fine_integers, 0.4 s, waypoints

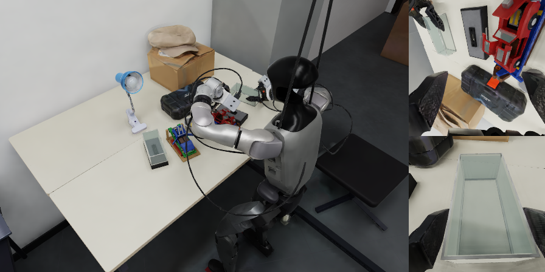R 378 -310 40, 89 18 -41, 19 -98 0, 82. L 323 -21 182, 20 -52 -83, -4 84 -54, 82. Camera -321 718 961, 50 -50 -71, -70 -71 0
37796,-30974,4027,-25437,-2470,-16368,8202,32334,-2068,18246,-1373,28331,-8260,8220

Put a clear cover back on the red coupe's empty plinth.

38069,-30862,3441,-25458,-2573,-16321,8179,32343,-2088,18241,-1388,28327,-8273,8195
